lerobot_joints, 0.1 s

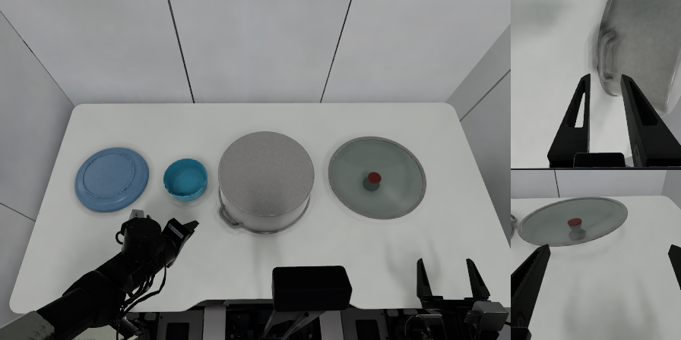R joints 0 1 -2 -1 -1 1, 121 -334 134, 100 -3 3, -3 -100 -1, 97. L joints -33 69 -19 -12 -2 -81, 217 185 82, 64 -45 -62, 43 -46 78, 27. Camera 6 53 764, 47 -2 -88, -1 -100 1
{"right_j1.pos": -0.3, "right_j2.pos": 1.0, "right_j3.pos": -1.8, "right_j4.pos": -1.3, "right_j5.pos": -0.7, "right_j6.pos": 0.7, "right_grip.pos": 100, "left_j1.pos": -33.0, "left_j2.pos": 68.8, "left_j3.pos": -19.2, "left_j4.pos": -12.4, "left_j5.pos": -2.0, "left_j6.pos": -81.2, "left_grip.pos": 28}

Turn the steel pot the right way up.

{"right_j1.pos": -0.3, "right_j2.pos": 1.0, "right_j3.pos": -1.8, "right_j4.pos": -1.3, "right_j5.pos": -0.7, "right_j6.pos": 0.7, "right_grip.pos": 100, "left_j1.pos": -35.7, "left_j2.pos": 72.7, "left_j3.pos": -19.7, "left_j4.pos": -14.6, "left_j5.pos": -2.6, "left_j6.pos": -83.1, "left_grip.pos": 24}
